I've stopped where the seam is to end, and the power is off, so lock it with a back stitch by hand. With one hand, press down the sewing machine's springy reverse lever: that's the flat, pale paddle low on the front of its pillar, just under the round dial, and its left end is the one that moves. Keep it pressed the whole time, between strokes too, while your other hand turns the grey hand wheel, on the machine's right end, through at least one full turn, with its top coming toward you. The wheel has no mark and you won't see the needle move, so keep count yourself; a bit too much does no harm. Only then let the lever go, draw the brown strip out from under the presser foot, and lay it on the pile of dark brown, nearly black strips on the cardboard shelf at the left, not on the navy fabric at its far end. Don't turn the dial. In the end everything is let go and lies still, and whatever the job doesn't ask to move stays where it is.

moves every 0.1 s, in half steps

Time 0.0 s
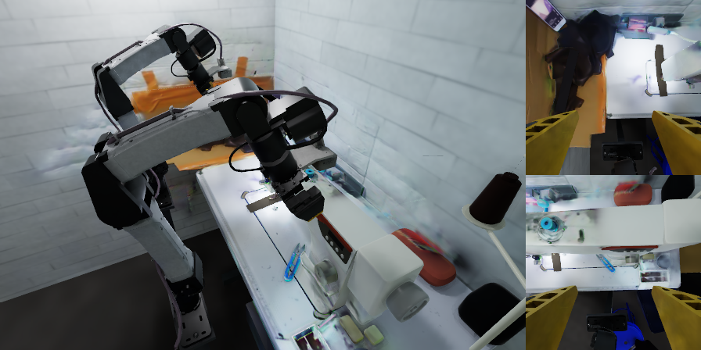C537 R517594357541589519543500410094 L456592486544588520543498410094

R506502489504504501500 L505504484501502498500
R513502477509508502500 L510510467
R528508451518516503500 L522518429505504491489
R541512433529520505500 L530520399507504485489
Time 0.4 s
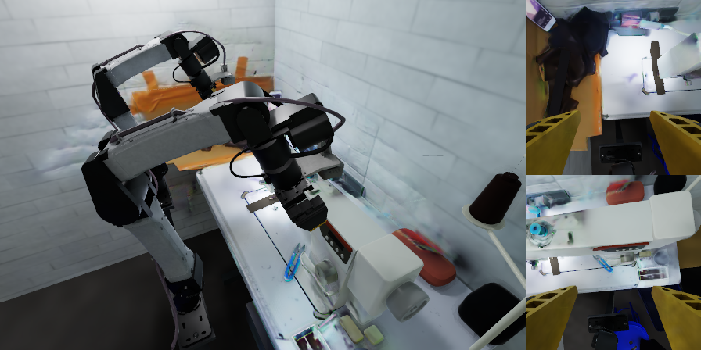C537 R520594350542589519534504406094 L459596477545587517538499407086

R550514422536522505500 L532524378506502482486
R554514423540522503500 L533528376506498482491
R558510426543520500500 L533534379505492484487
R560500425544522499500 L534536385505490484490
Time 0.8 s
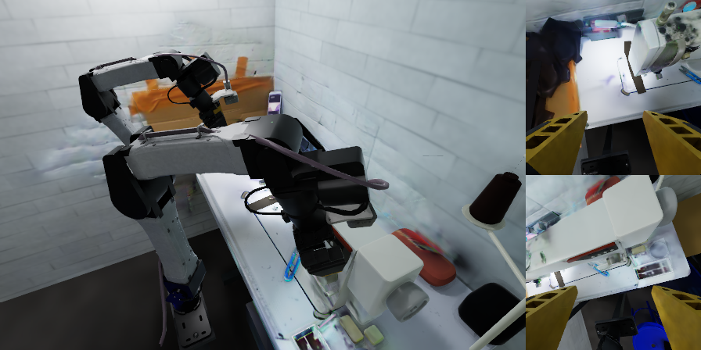C537 R528600333540588526513523404094 L466603452554583514526499403069

R562492424544522496500 L537534390506486482486
R563488422543524493500 L540530392508486481491
R560490425542524495500 L548534393508488481487
R562492427542526495500 L550538392508490481490
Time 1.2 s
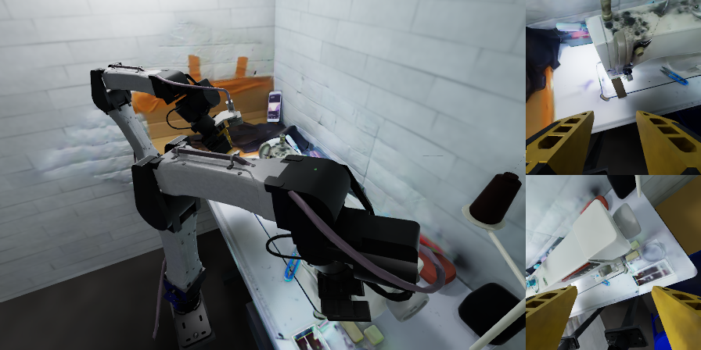C537 R537602317543583536496542409094 L474610429561578514522500402051

R560494435542530497500 L553536392506492479486
R560498443542534502500 L557534390506494479491
R556500460541536506500 L560536390506498482488
R554502469541538509500 L564534388506500482491
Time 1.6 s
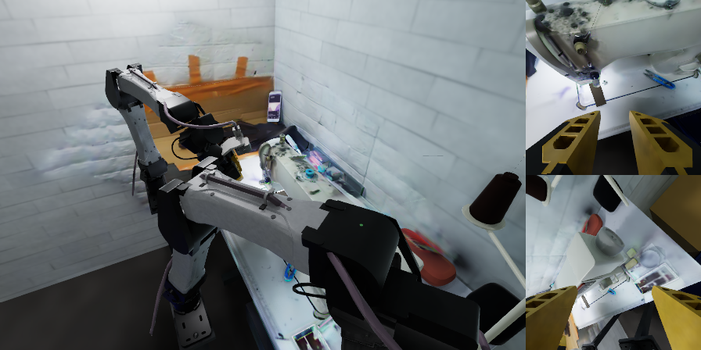C537 R546605307547578542479556420094 L483620408567573514518502402034

R551506484540540513500 L572522384503504480487
R550508491539542515500 L579508379500506477491
R550512504538542517500 L580508380500508477488
R548514517537542521500 L580512377502508478491
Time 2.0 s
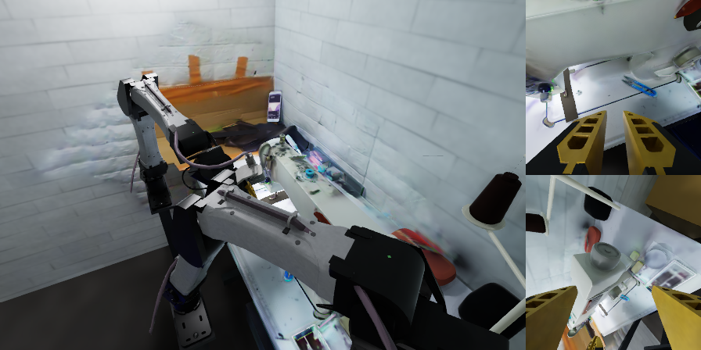C537 R552609304549575544459565436094 L495628387573567510513501401017

R545518527536540523500 L580514377502510481489
R544524534536538525500 L579514379503512482493
R537526531534536524500 L569508394503512482495
R530530526532532524500 L560504410503512482500
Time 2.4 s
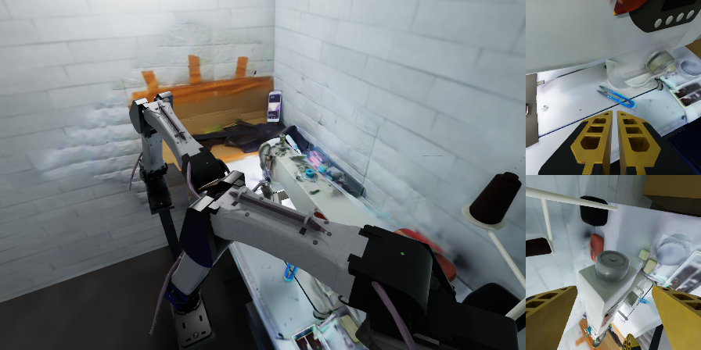C537 R559612308549574545442567453094 L506634369578563506507501400003

R522524520525524520500 L543494435503508487496
R518518516521518516500 L532488452503506490500
R513512510514512508500 L520480470502504491500
R509508507509506505500 L513480483502502491500
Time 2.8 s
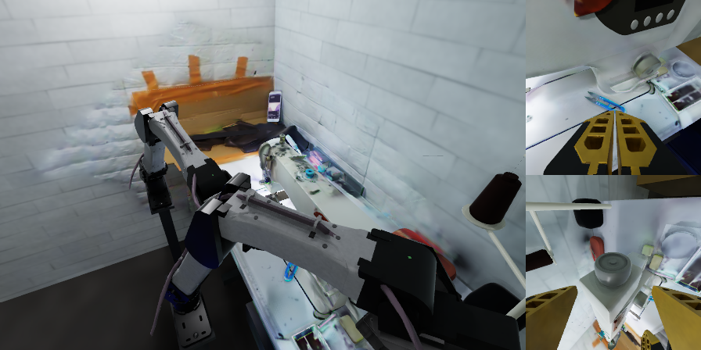C537 R561614309548574547434566464094 L510636363579561504504502400000

R507506508508504503500 L510480487502500491500
R507504508506502502500 L510480487501500493500
R507506508 L510480487501500493500
R507504508 L508482486501500493500
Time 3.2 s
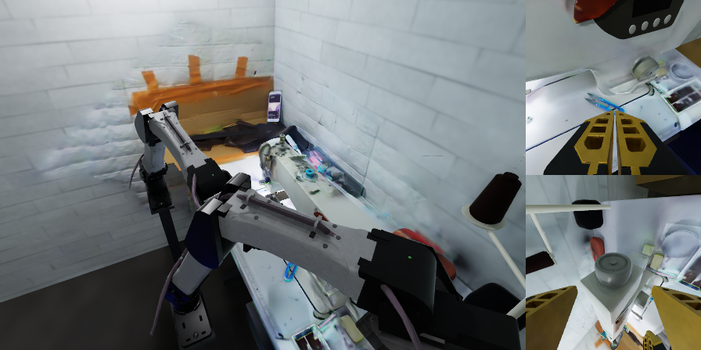C537 R561614310548574547433565466094 L511635362580560504504502400000

R505504506 L505486491
R505504504 L504492495
R503500502 L504496498
L503498500
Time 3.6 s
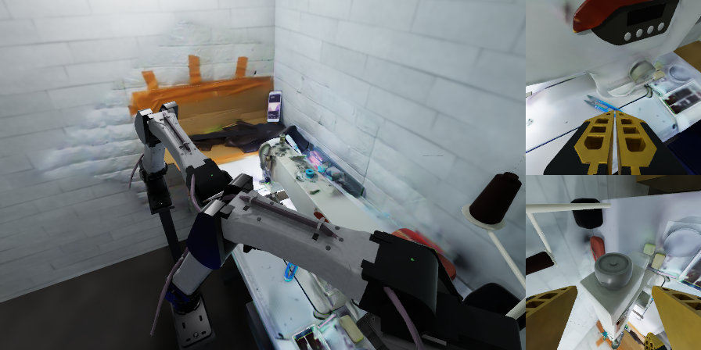C537 R561615310548574548432565467094 L511634361581558504504503400000

hold
hold
R503504502 L517508498
R506508505498500503500 L531518496
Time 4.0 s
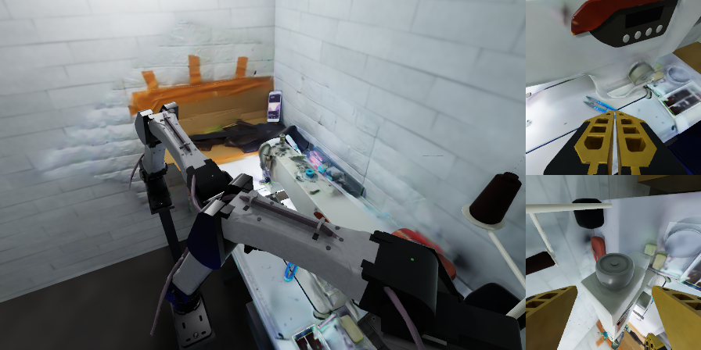C537 R562615310548573548433566467094 L512634360582558504503502400000

R510518513494500511500 L556538496
R518526516492500517500 L574552499
R522530514488502519500 L571562507
R523526510485502519500 L554564509
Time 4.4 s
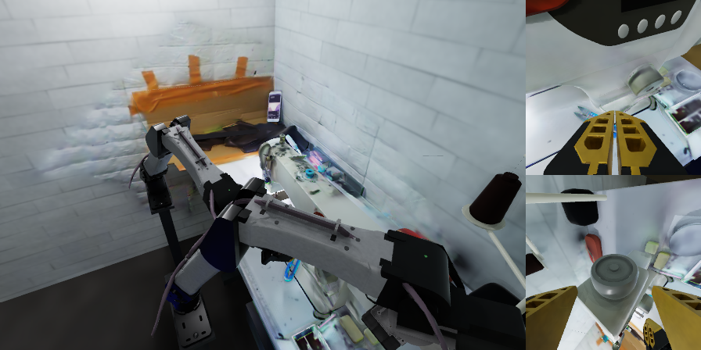C537 R565620315541577549428560465094 L523642359582557506505503400000

R519526508482504519500 L528560504499504504500
R521528506481504518500 L512554497496506505500
R516530502481504518500 L502554501498504506500
R513528500482504517500 L497566508501504508500
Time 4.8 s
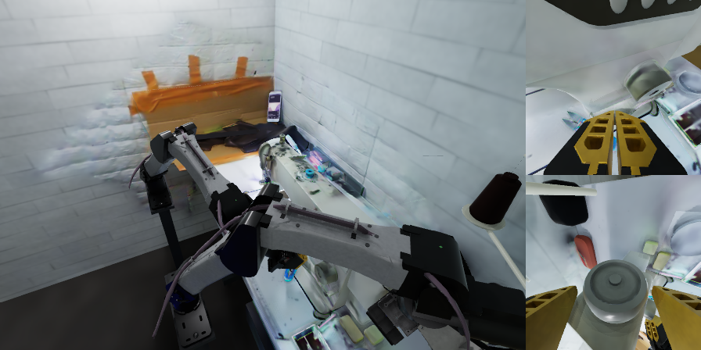C537 R568625319532583545423551461094 L526646357584554503504500400000

R511524496483504515500 L495576514504502511500
R508518493486504512500 L491580515506502512500
R507510491487504507500 L488582519506502515500
R503504490488504506500 L484584521509504517500
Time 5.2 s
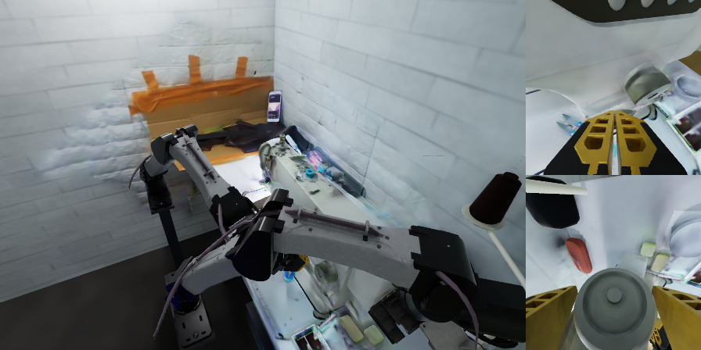C537 R570629320527587542420544460094 L527647356586552502504497400000

R501498488490504503500 L484586521509504517500
R500496487492504501500 L484584521511504519500
R500494487492502501500 L481584521510504520500
R499494489492502501500 L481584521510504520500
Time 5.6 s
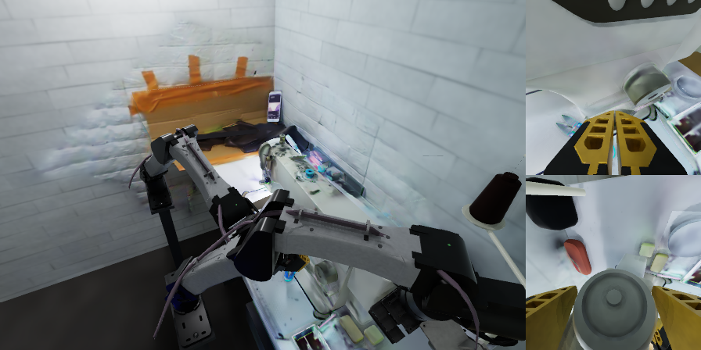C537 R570630320526588540419543460094 L527647357586551502504497400000

R501494488493502499500 L481584521510504520500
R500496490493502499500 L482578519510502520500
R499496494 L486564515508502516500
R500496497 L489546511506502512500
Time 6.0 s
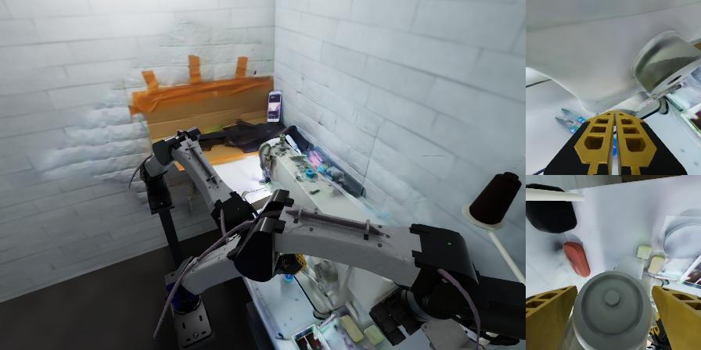C537 R570630319526589538418541459094 L526654359583556504504501400000

R500494500 L492526504502502507500
R502494501 L496510495
R502494501 L496510495
R502494501 L496510495
R500494500 L496510495
R500494500 L496510495
R500494500 L496510495
R500494500 L496510495
R500494500 L496510495
R500494500 L496510495
R500494500 L496508495
R500494500501498498495 L496510495
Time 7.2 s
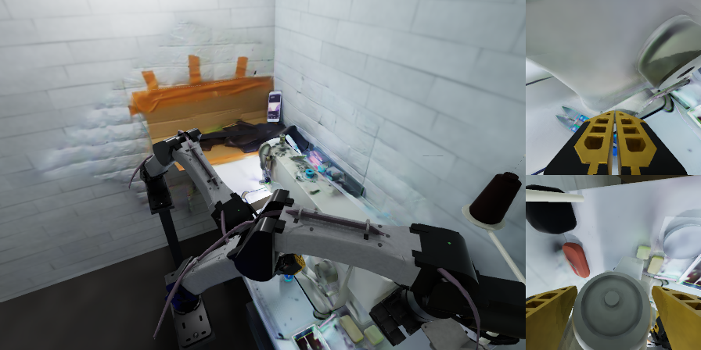C537 R570630319526589537418541459093 L526655360583556505504502400000

R500494500501500498495 L496510495
R500496500501500498490 L496510495
R499498502502500501490 L497510498
R499498502502500501490 L496510495
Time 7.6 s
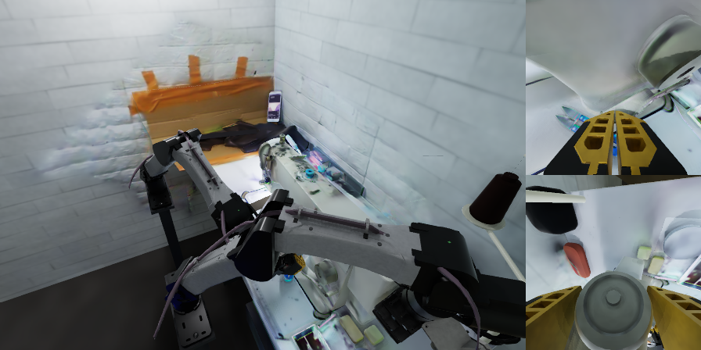C537 R570629319527589537419541459079 L526655360583556505504502400000

R499498502501500498490 L496510495
R499504502502500501490 L496510495
R499504502502498501490 L496510495
R499502502503498500495 L496510495
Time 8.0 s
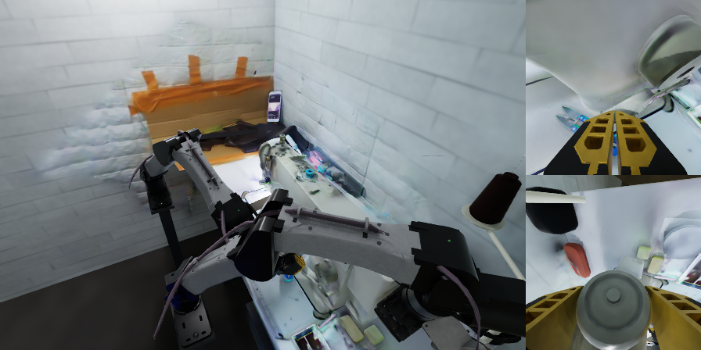C537 R570629318527589537419541459074 L526655360583556505504502400000

R500502503503500500495 L496510495
R502504504507500491495 L496510495
R504504505512498481505 L496510495
R505504506518498471500 L496508495
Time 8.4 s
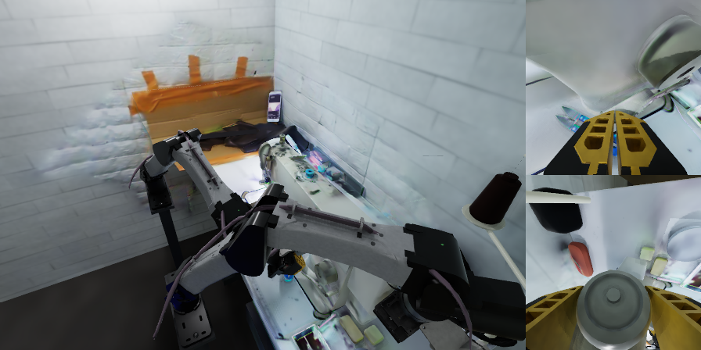C537 R570629319533586539422548461074 L526655360583556505504502400000

R504502508523498464500 L496510495
R505502509523498460500 L497510498
R505502509525498458500 L498510496
R505502509526498460500 L496510495
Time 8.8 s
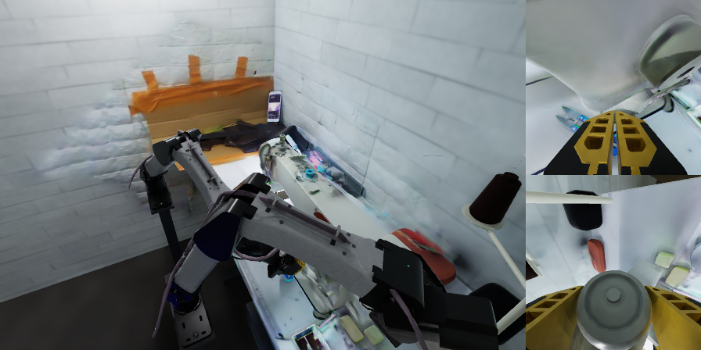C537 R571628319552570548436570468074 L526655360583556505504502400000

R504502508526498460500 L496510495
R505502506526498460500 L495510496
R505500506527498458500 L496510495
R505500506526498460500 L495510496
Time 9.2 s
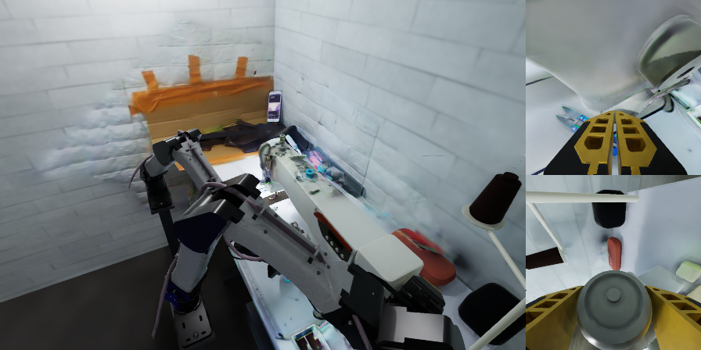C537 R571627319568545557459589479074 L526655360583556505504502400000

R505500506525498461500 L497510498
R505500506524500463500 L496510495
R505500506523502464500 L496510495
R505500506522502469500 L496510495
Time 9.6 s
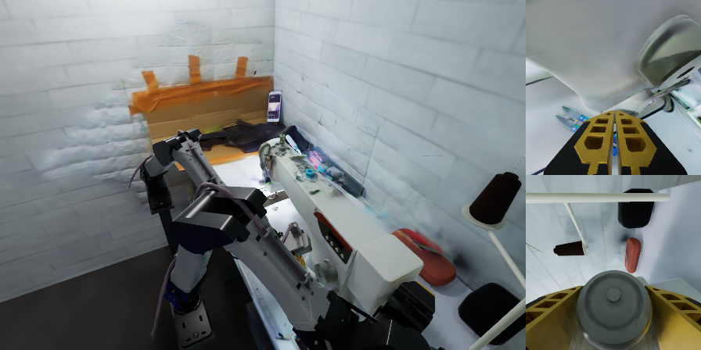C537 R571626319577518561484598491074 L526655360583556505504502400000

R506502505522500472500 L496510495
R506502505520500475500 L496510495
R508502503519500479500 L498510496
R508502503513500490500 L496510495
